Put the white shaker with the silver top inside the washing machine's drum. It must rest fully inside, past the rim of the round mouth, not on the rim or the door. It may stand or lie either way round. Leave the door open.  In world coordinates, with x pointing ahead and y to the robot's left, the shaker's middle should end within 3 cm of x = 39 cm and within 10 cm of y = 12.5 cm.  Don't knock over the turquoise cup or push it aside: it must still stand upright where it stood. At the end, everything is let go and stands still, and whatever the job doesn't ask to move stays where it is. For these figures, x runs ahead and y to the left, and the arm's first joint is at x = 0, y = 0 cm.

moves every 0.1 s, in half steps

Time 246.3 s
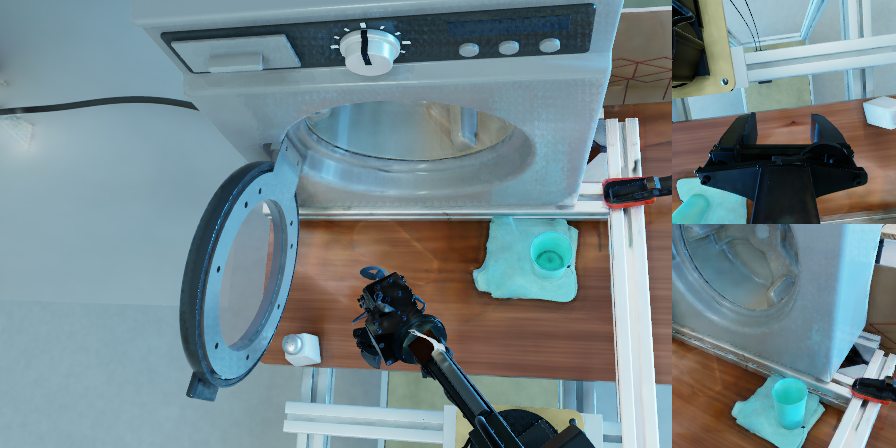C569 R471718276494597475402500521050

R492502503508486506500
R486506502514474512500
R481508502515468514500
R480506499517466515500
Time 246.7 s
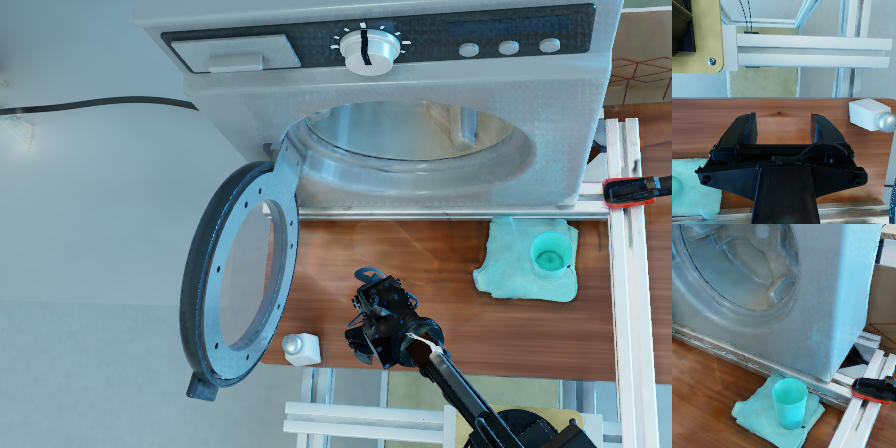C569 R468718279490598484401490504050

R482506500517468515500
R483506498515468514500
R481508497515470514500
R480508495515470514500
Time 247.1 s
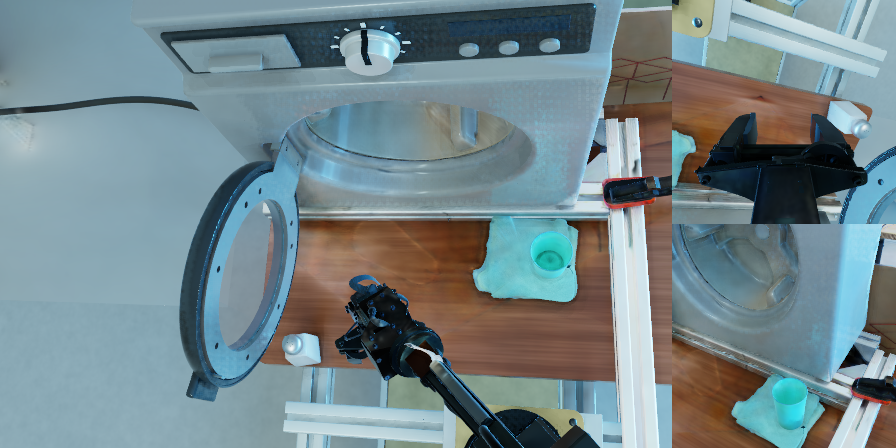C569 R464719281482598495404481479050

R481508493514468516500
R482508495514468516500
R484508496515470514500
R482508495515470514500
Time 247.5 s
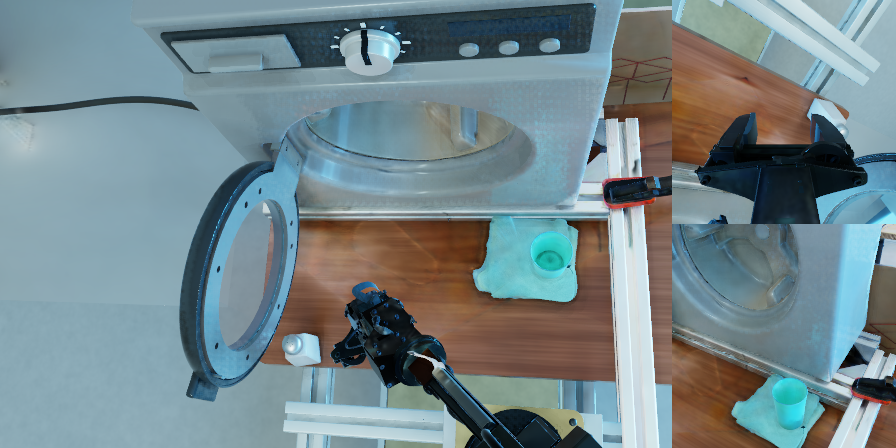C569 R459720283471596503414476455050

R481508497514470516500
R481508497514470516500
R484510496513470513500
R486510497513472513500
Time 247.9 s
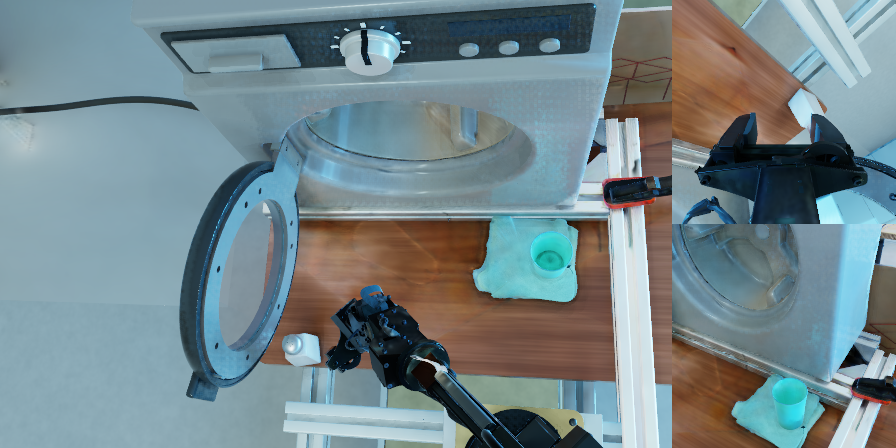C569 R454720284458591508431474432050

R486510497513472513500
R486512497514472512500
R486512497512474511500
R486512497512474511500
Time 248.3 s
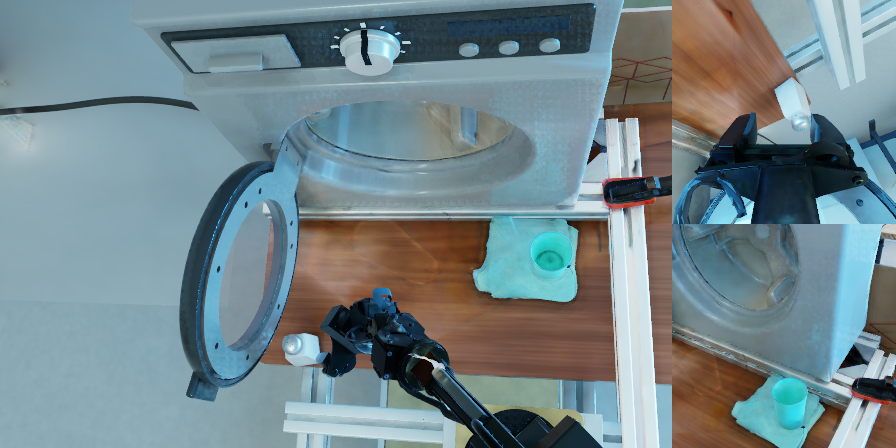C569 R449720285448585509452479415050

R487514500512472511500
R488514501512472511500
R488514501511474510500
R487512498510474512500
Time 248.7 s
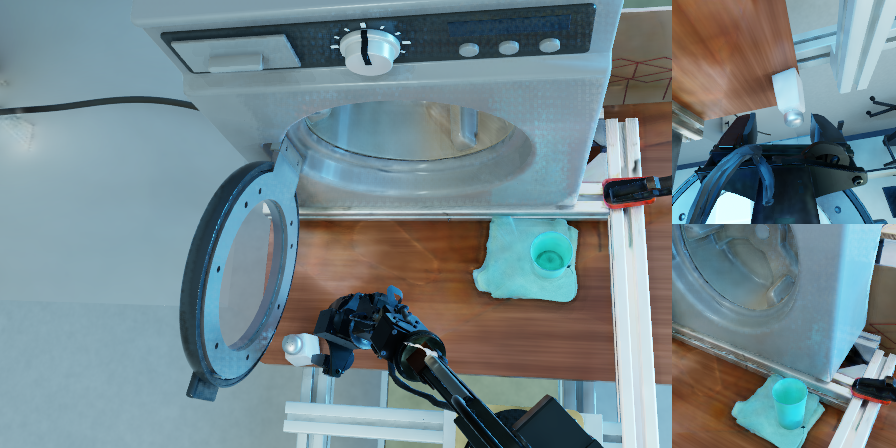C569 R445721286439579508474489404050

R487512498510476512500
R489510499506480510500
R492510498504484509500
R491508500506486510500
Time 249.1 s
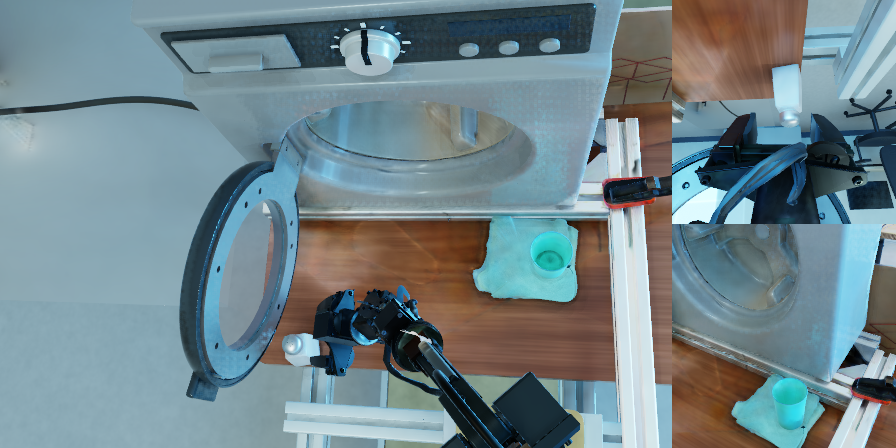C569 R443722286433574504491497400050

R491506500508484511500
R489506499508482511500
R494506499503490508500
R499504497
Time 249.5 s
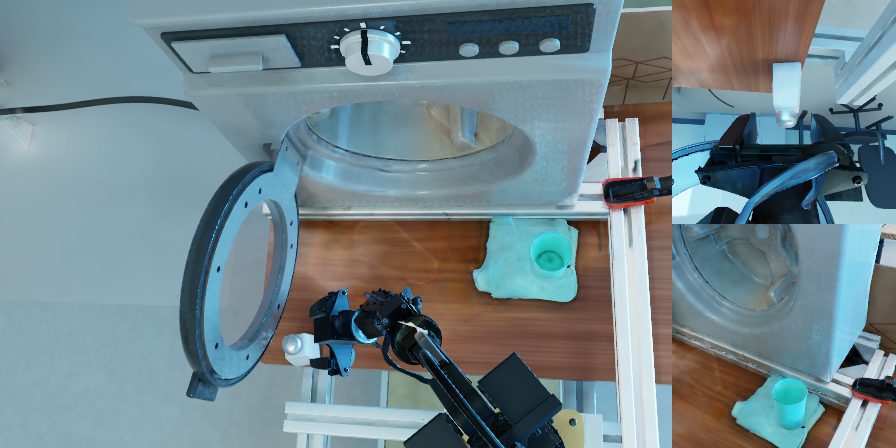C569 R441723286429571501501502400050

hold
R500502496
hold
hold
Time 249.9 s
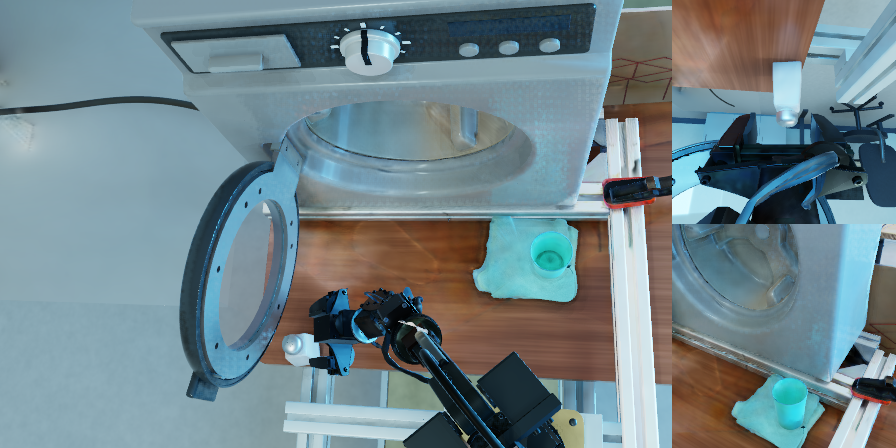C569 R441723286429570501501502400050

hold
hold
R489512499
R478522495
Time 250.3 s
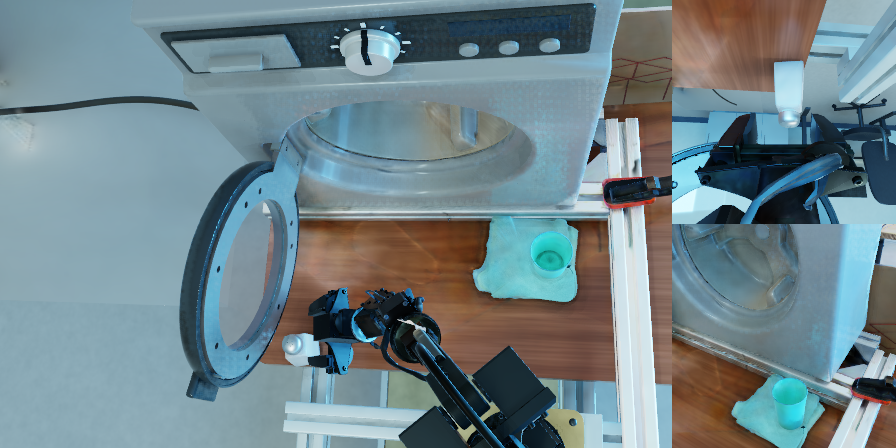C569 R440724286428569501499501400050

R476530494
R473530491
R481520497
R484516496
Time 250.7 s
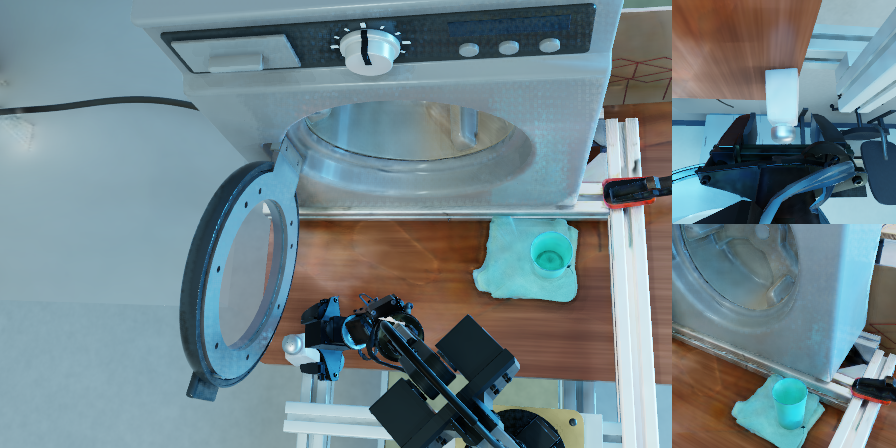C569 R437729285428569500499499400050

R483514498
R483516498
R486512497
R487510498
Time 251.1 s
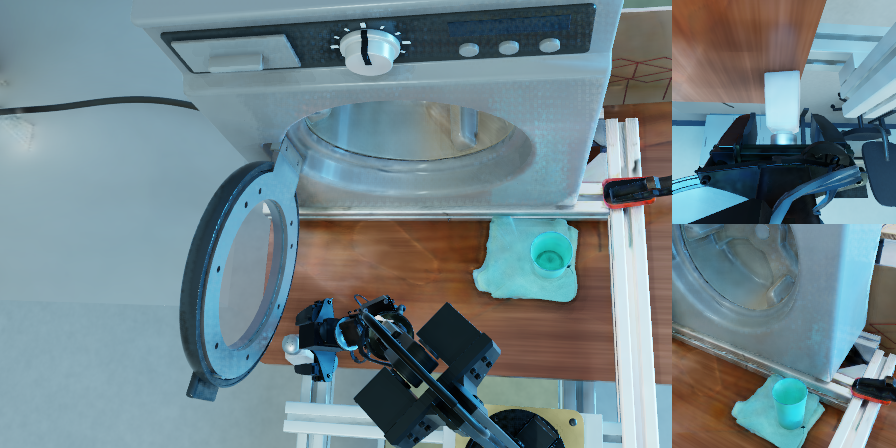C569 R434732285428570500499499400050

R487510498
R487510498
R487510498
R489508499
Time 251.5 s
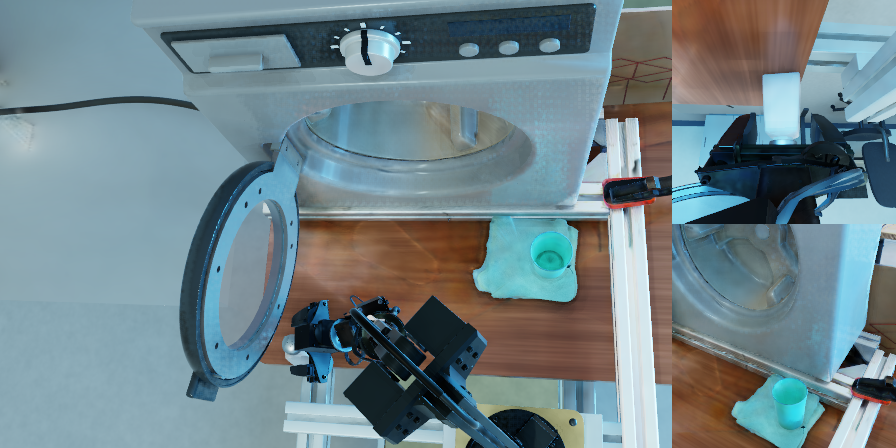C569 R432733285428570500499499400050

R494504499
R496502498
hold
hold
hold
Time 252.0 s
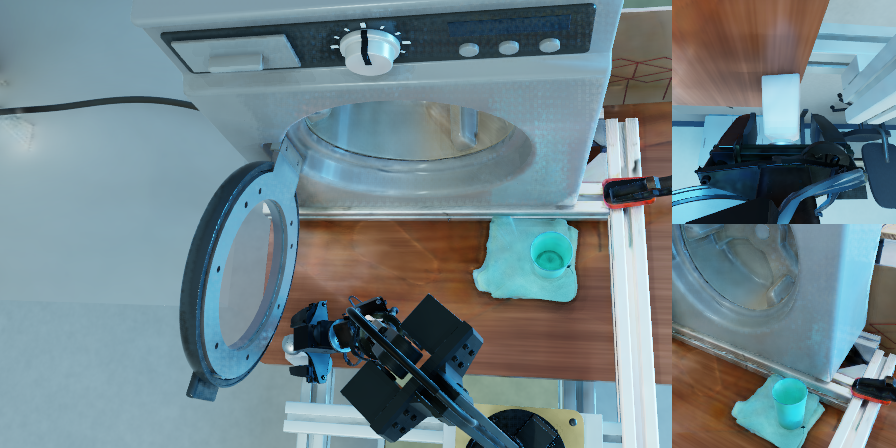C569 R432734285428570499500499400050

hold
hold
hold
hold
R499498502500500500465
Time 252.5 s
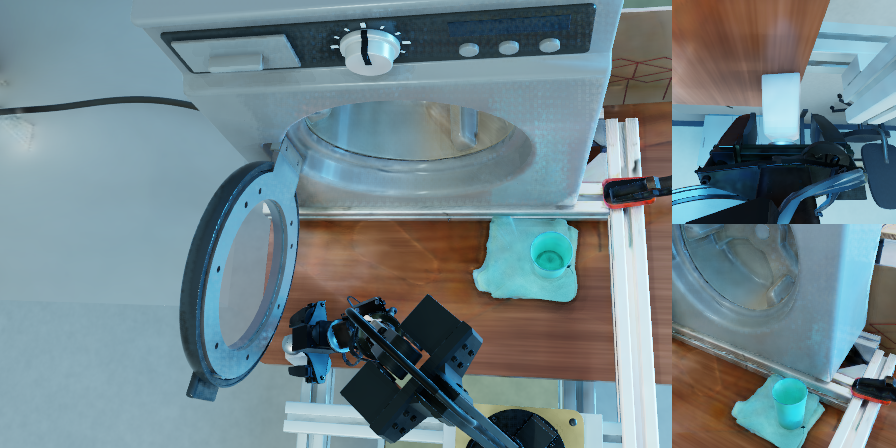C569 R432734285428570500500499400043

R500500500498500499465
R500500500499500497478
R500500500500500500485
R501500498500498500485
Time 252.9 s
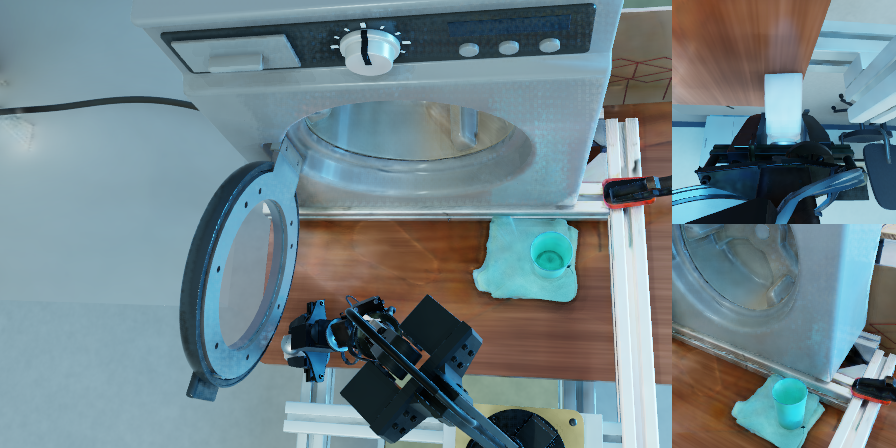C569 R432734285429570500499499400031

R501500498500498500485
R513488500500514500490
R527476505498530499490
R537464512500540500490
R541458516502542501490
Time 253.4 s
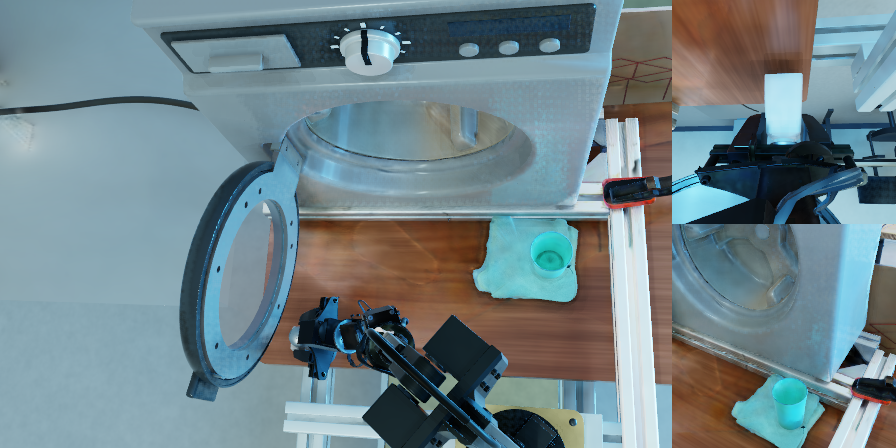C569 R436729288431571514480500402031

R542458519501542503490
R544458524501544503490
R544462529501544503490
R542462532501544503490
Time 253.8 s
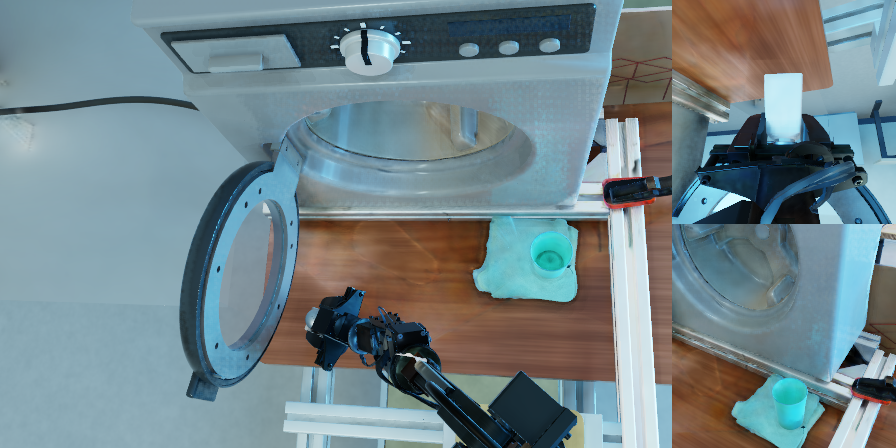C569 R444722292437571533454501411031

R545464536501544503490
R545464536503544504490
R545468536501544503490
R544468538501542503490
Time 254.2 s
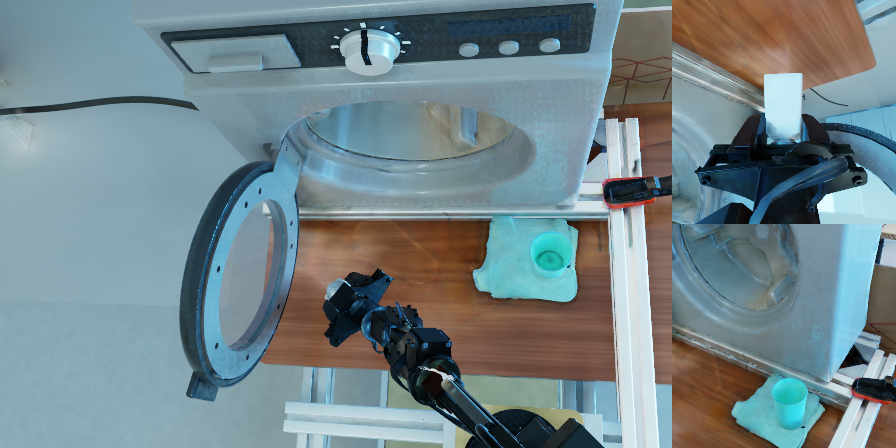C569 R453716299449571550431501428031

R542468541501542503490
R542468541500540504490
R538466544502538505490
R538466544500538504490
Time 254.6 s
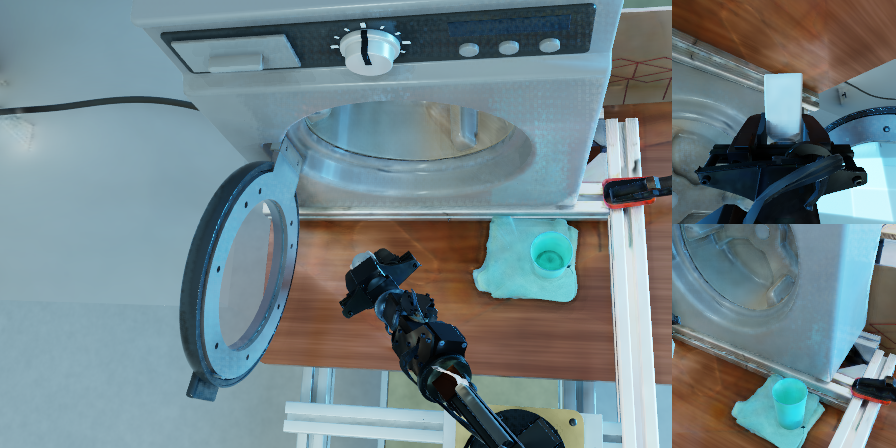C569 R462711306464572560415501448031

R536468540500534504490
R531472536501528503490
R526478529501522503490
R516486517501514503490
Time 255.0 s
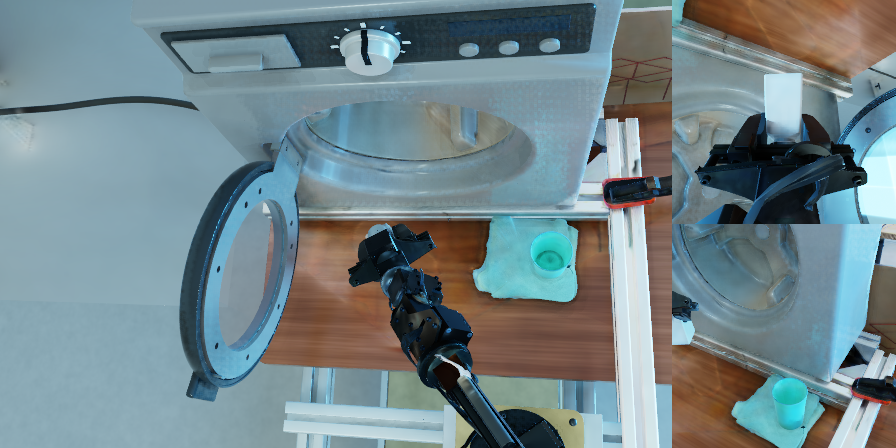C569 R467707312474571565408501462031

R514488516501514503490
R514486516501514503490
R514488516502512501490
R513490513502510501490
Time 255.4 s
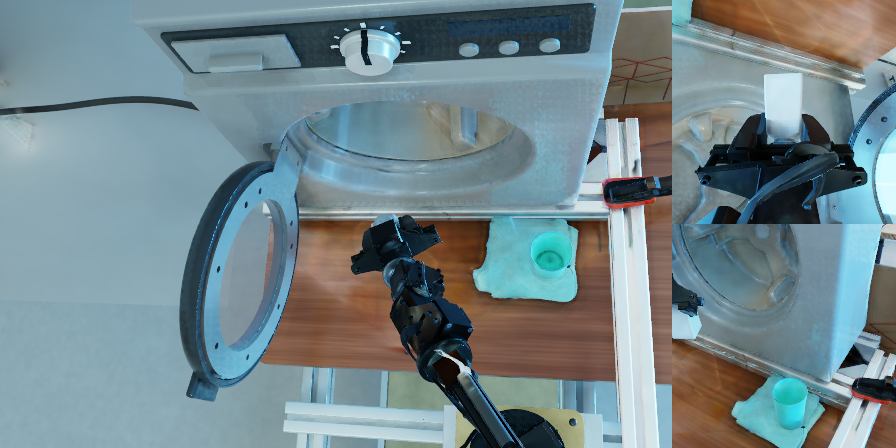C569 R469705314478571567405499469031

R512490513500508500490
R512492513500508500490
R512492513501510503490
R512492511499510502490
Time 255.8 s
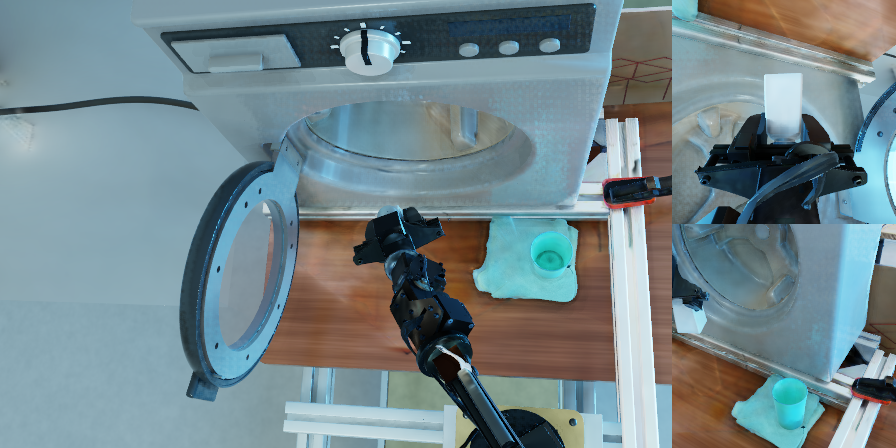C569 R471704316481571568404499473031

R510494507
R504496504
R503498504
R503498504
R504498502
R504498502
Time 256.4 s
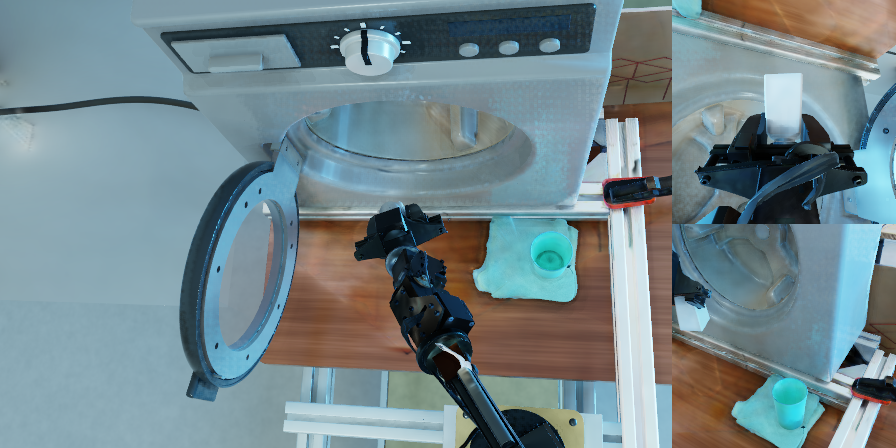C569 R472703316482571568403500475031

hold
hold
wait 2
R507500530502504501490
R515500559503508499490
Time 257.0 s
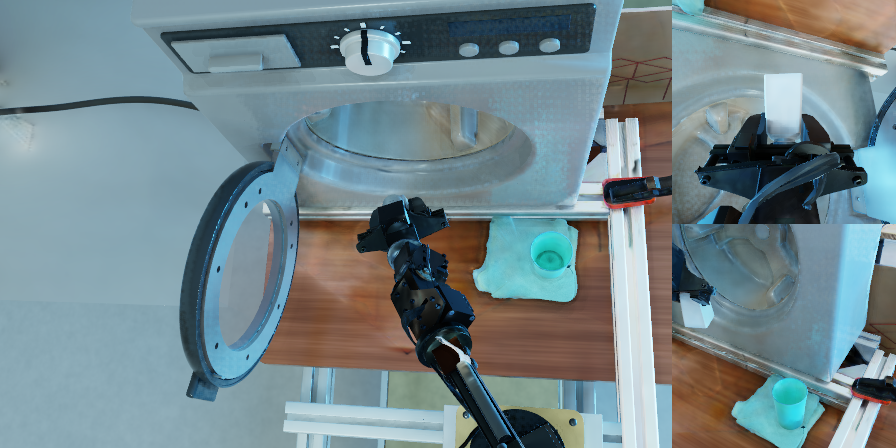C569 R473703320484570569403499478031

R518504570501510498490
R517504569501510498490
R515504573503510499490
R516506571503508499490
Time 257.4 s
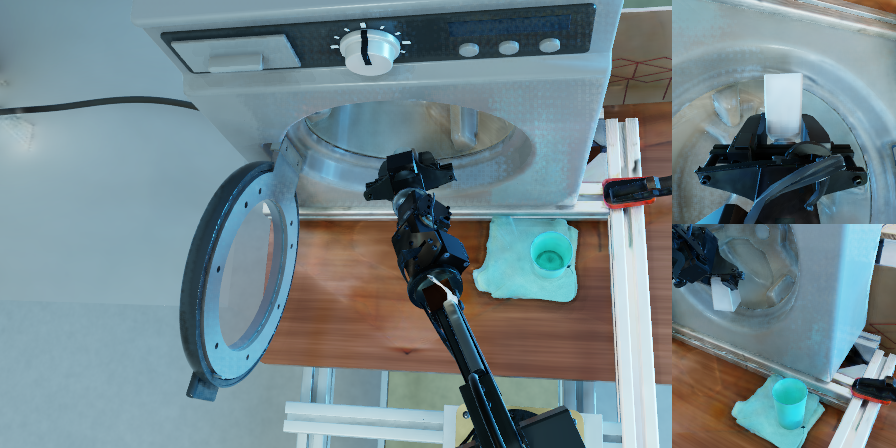C569 R476703334489570571401500485031

R515508564501506498490
R510510555501506498490
R507510544500506500490
R506508537
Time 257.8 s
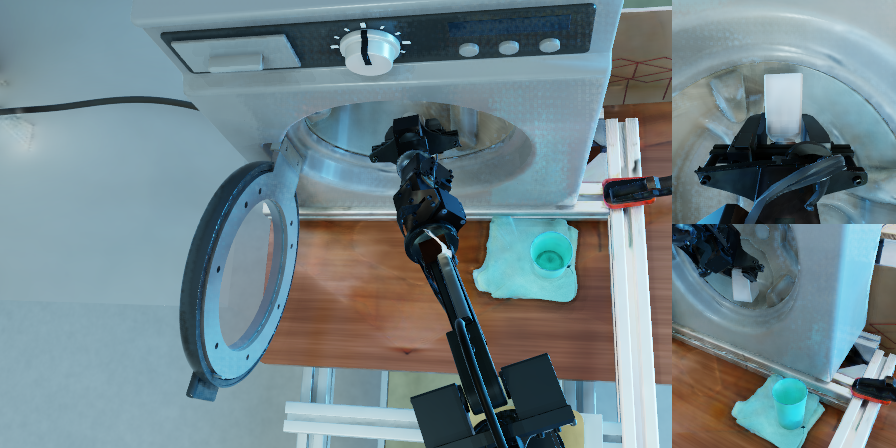C569 R478704344493570571401500490031

R505506530501502498490
R504506522
R503510515500502500490
R502512510
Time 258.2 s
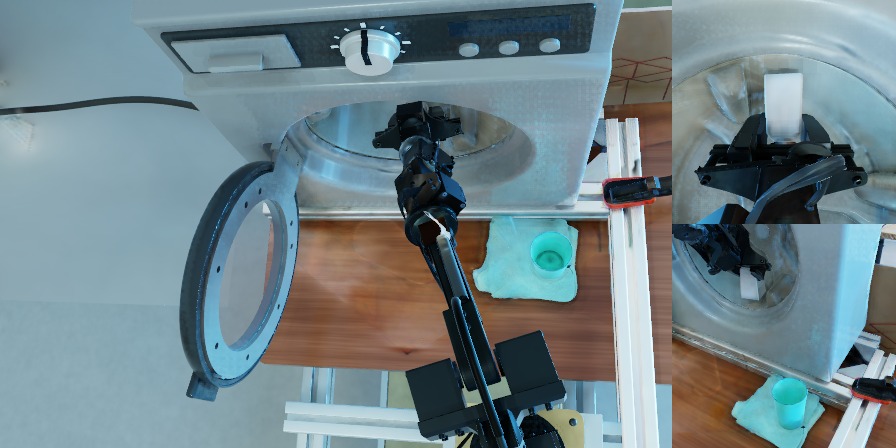C569 R479706348494570571400500493031

R501512507500500500490
R500512509
R500512509500500500490
R501512507498502499490
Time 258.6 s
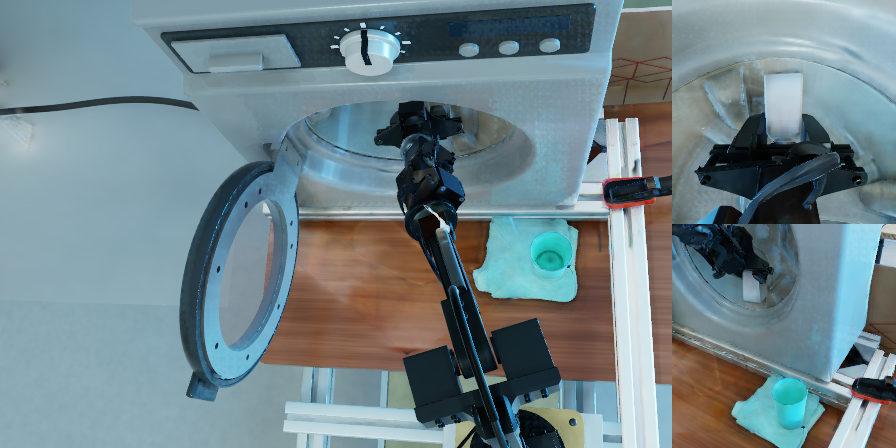C569 R479707349495570571400498494031

R500508504
R499506502
R500506500
R500506500
R500504500
R500506500
R500504500
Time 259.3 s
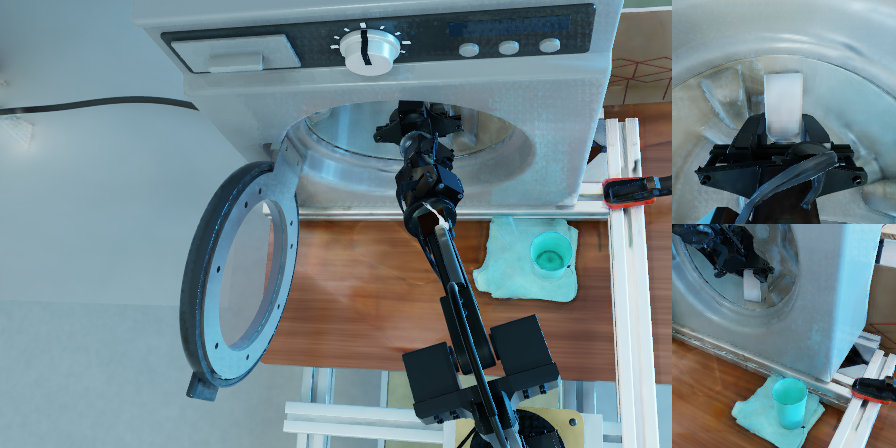C569 R479707350495570571400498495031

R500504500
R501506498
R500504500
hold
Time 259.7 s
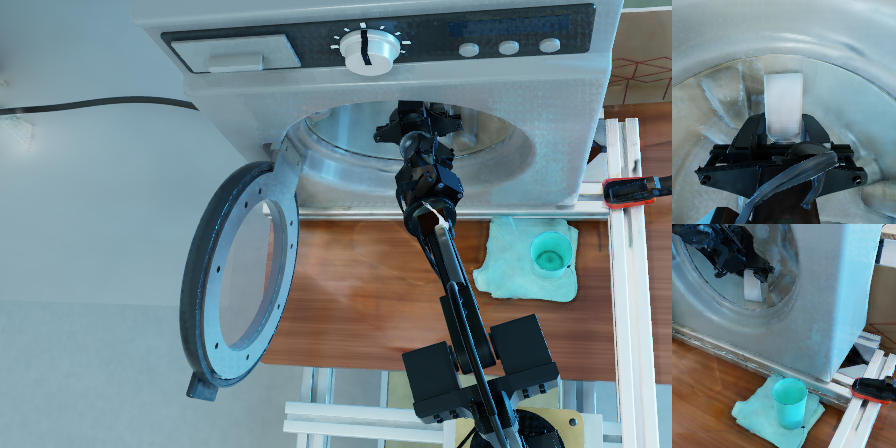C569 R479707350495570571400499494031

hold
hold
R501502498500500500520
R501502498500500500520
R500500500500500500514
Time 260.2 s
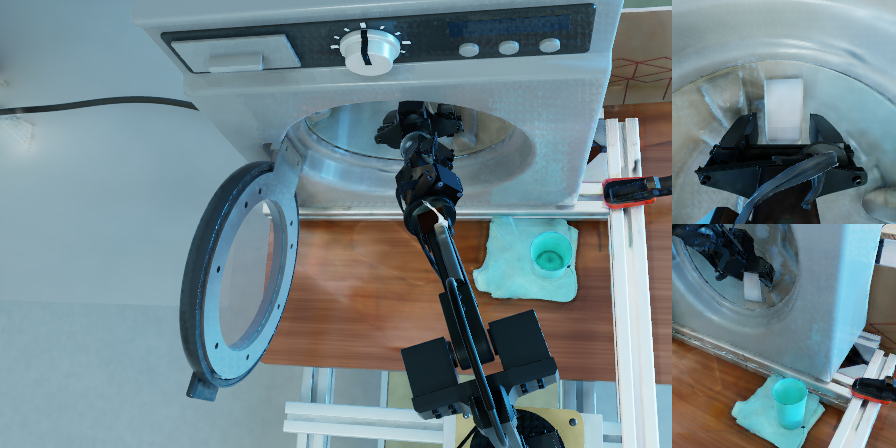C569 R479709350495571571400499494048

R499490502
R500492500
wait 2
R500482482
R501466462
R499456445502502501500
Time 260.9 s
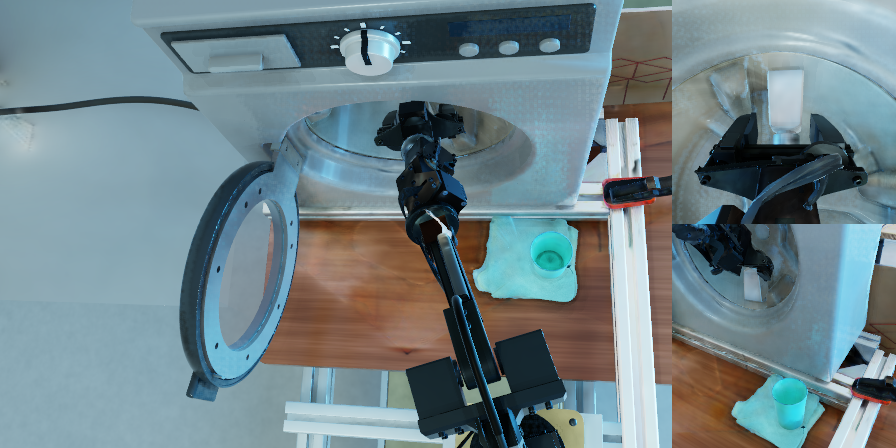C569 R481704347496569572400499495049

R499462436
R494468441
R491478460
R493486465
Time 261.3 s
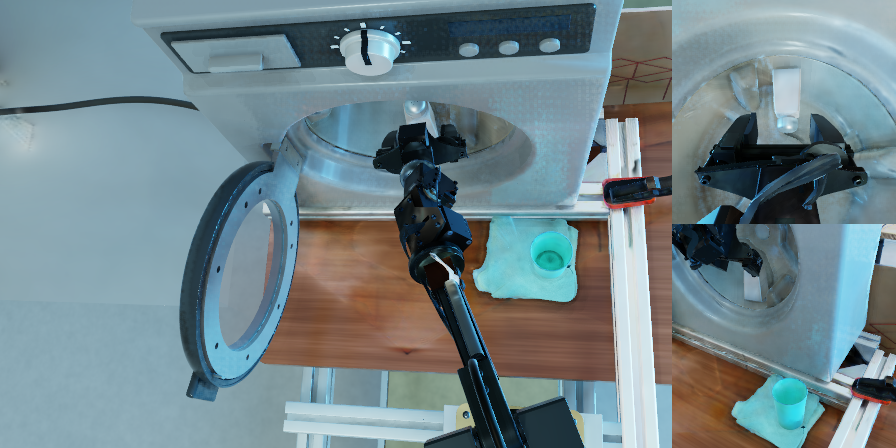C569 R481698338497569573400500496049

R494494463
R492492462
R491492469
R493494474
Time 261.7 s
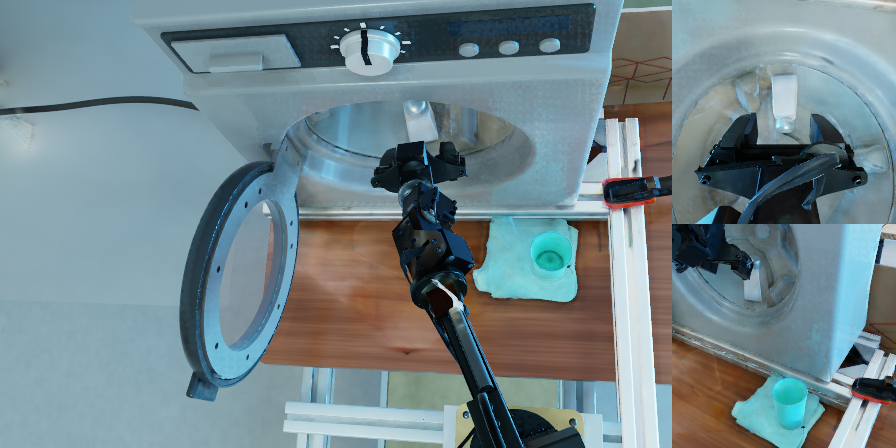C569 R480697332496569572400499496049

R495498479
R496498482
R496498482
R496498482
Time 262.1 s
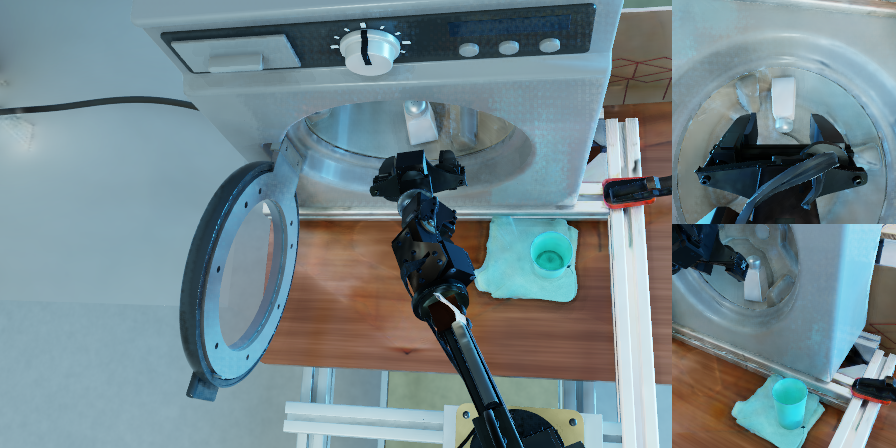C569 R480696329496569572400499496049

R496498482
R497498485
R496498491
R496502494
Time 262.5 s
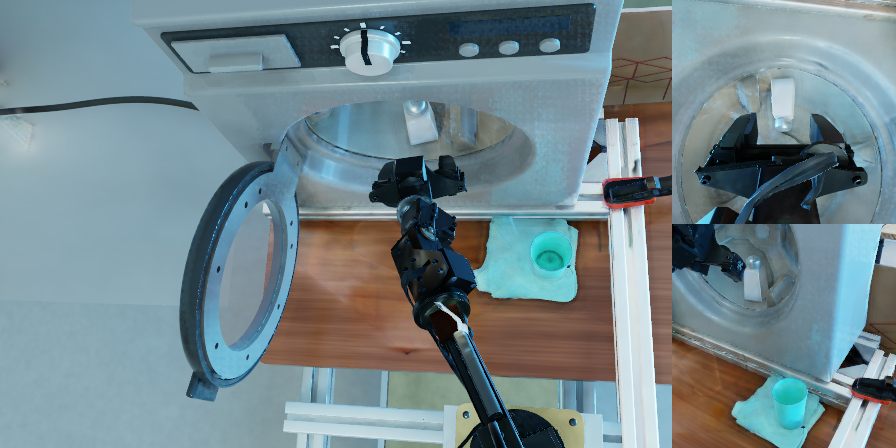C569 R480696328496569572400499496049

R496502494
R496502494
R496502494
R497502496
hold
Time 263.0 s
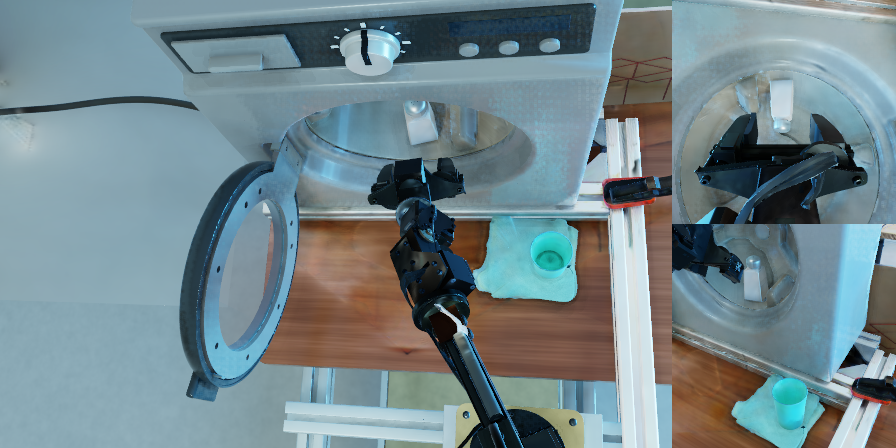C569 R480696327496569572400499495049

hold
hold
hold
hold
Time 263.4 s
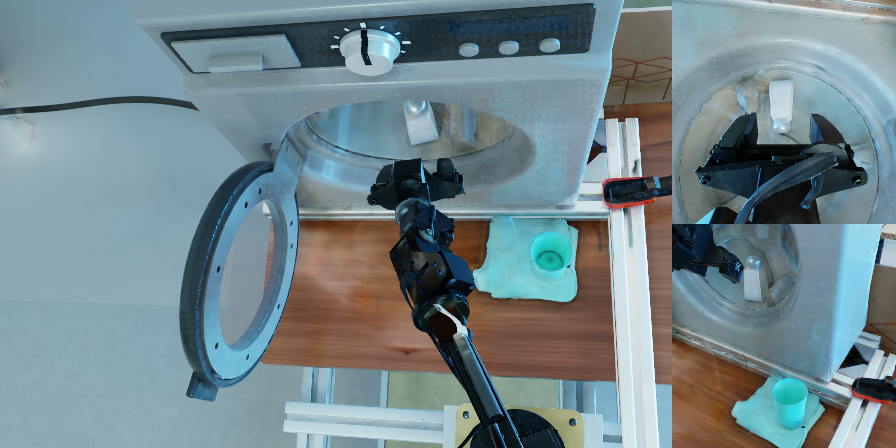C569 R480696327496569572400499495049

hold
hold
hold
hold
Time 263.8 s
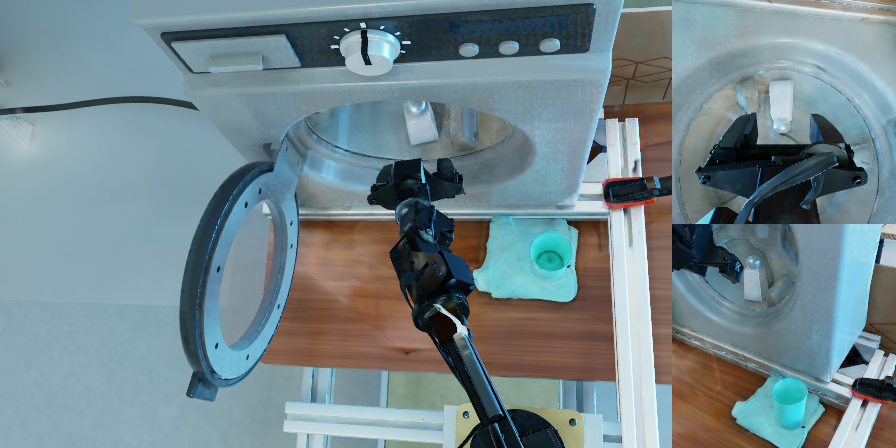C569 R480696327496569572400499495049

hold
hold
hold
hold
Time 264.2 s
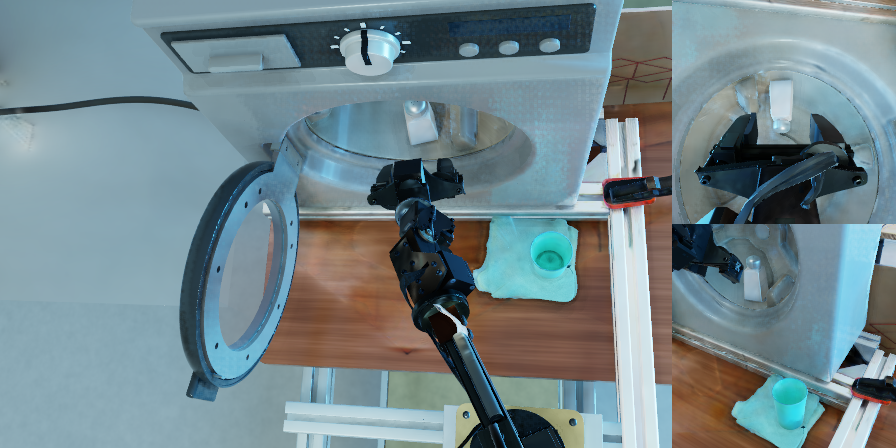C569 R480696327496569572400499495049

done
